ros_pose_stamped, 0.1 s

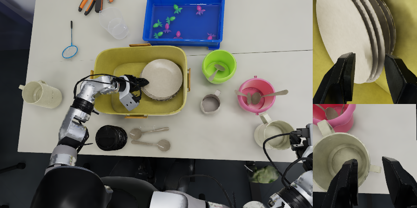R 169 -480 164, 58 4 -81, 6 -100 0, 33. L 353 0 80, 18 -53 -83, -28 78 -56, 32. Camera 149 -200 874, 16 18 -97, 1 -98 -18
right_pose: {position: {x: 0.1692, y: -0.4798, z: 0.1635}, orientation: {x: -0.952, y: -0.030, z: -0.306, w: 0.011}}
right_gripper: {position: 0.0335}
left_pose: {position: {x: 0.3533, y: 0.0000, z: 0.0800}, orientation: {x: -0.163, y: 0.943, z: -0.288, w: 0.043}}
left_gripper: {position: 0.0319}

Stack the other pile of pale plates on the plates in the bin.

right_pose: {position: {x: 0.1691, y: -0.4798, z: 0.1634}, orientation: {x: -0.952, y: -0.029, z: -0.306, w: 0.011}}
right_gripper: {position: 0.0339}
left_pose: {position: {x: 0.3557, y: -0.0019, z: 0.0848}, orientation: {x: -0.163, y: 0.940, z: -0.295, w: 0.049}}
left_gripper: {position: 0.0324}
